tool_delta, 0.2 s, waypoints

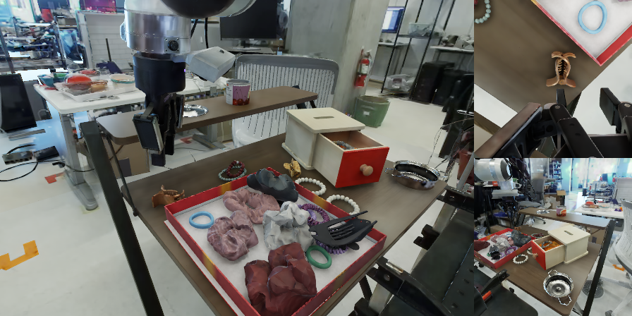R -118 218 426, -5 100 1, -14 1 -99, 41. Camera 336, 2 46 89, 100 -4 0

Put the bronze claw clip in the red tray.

R500485542499507508499
